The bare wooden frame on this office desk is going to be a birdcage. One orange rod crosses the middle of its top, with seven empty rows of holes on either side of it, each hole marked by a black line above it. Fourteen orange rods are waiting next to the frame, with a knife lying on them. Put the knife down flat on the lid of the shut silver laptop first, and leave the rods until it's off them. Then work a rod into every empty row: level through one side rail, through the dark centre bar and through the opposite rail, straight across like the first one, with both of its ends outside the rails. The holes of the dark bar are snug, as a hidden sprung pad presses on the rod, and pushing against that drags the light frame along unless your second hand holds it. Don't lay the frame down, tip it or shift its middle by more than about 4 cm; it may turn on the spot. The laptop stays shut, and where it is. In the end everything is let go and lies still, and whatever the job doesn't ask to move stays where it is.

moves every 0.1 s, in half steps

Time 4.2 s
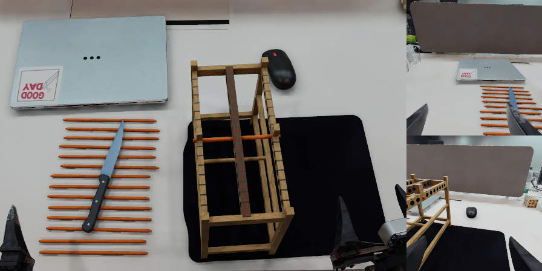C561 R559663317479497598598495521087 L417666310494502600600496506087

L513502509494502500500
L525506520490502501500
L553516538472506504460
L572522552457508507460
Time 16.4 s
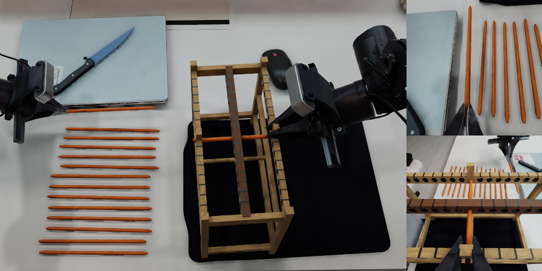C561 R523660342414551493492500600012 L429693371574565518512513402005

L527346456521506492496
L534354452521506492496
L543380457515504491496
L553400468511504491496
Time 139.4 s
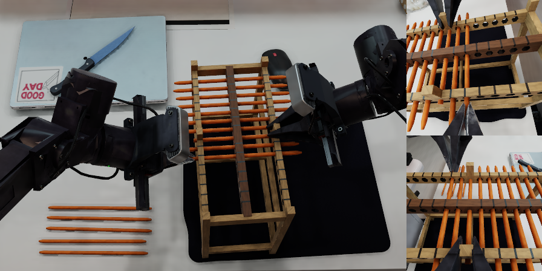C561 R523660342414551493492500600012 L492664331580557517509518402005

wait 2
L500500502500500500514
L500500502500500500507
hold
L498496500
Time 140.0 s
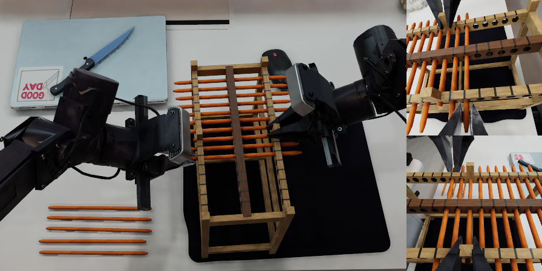C561 R523660342414551493492500600012 L492664331580557517508518402012

L498498500
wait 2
L482498499
L466498497
L434510493498500502500
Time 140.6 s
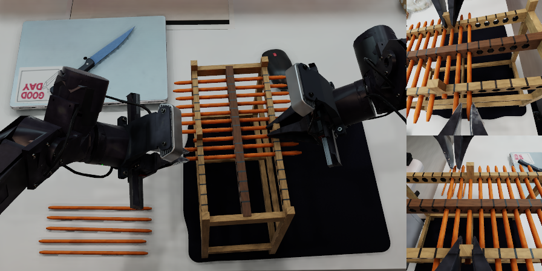C561 R523660342414551493492500600012 L488663331581556518509518402012

L411524489496502502500
L389548487490504501507
L379562485486508501507
L377576482482510501505
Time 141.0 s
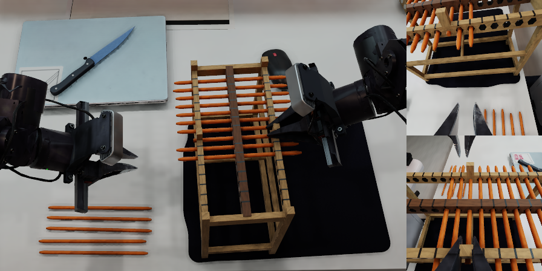C561 R523660342414551493492500600012 L466671331581557515510512401018

L379580481480512500500
L383578481482512499500
L387578479484512499500
L393582480488510497500
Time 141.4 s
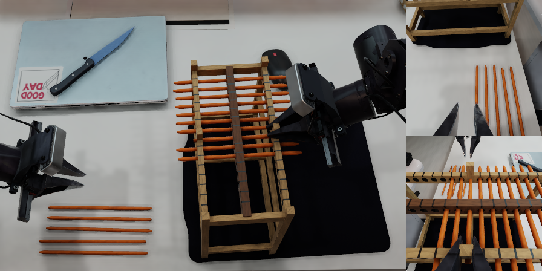C561 R523660342414551493492500600012 L443686330581558506506502400019

L397584480492510499500
L417578480496508502500
L435570483496506500500
L465552485496506500500
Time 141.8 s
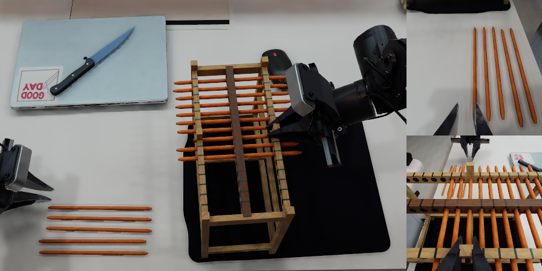C561 R523660342414551493492500600012 L428700329582558504504501400019

L485538485496504500500
L497518488
L501510488
L503506486494502500500
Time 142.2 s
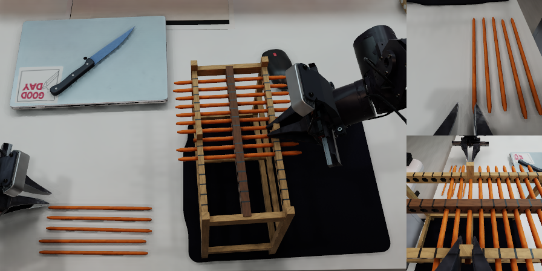C561 R523660342414551493492500600012 L426703329581558504504502400019

L503504486494502500500
L503504486494502500500
L503504488494502500500
L501502492
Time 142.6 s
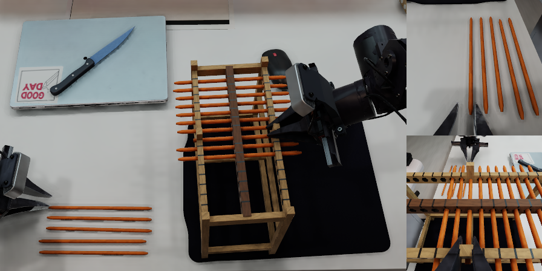C561 R523660342414551493492500600012 L426704328581558502503500400019

L500500494
hold
hold
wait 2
L506506500500500500495
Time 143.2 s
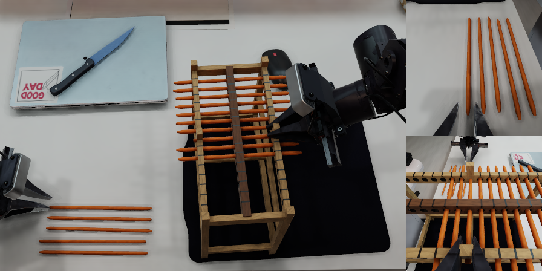C561 R523660342414551493492500600012 L427704327582558501503499400018

L512514501500502500495
L516526503
L518534505
L512530505
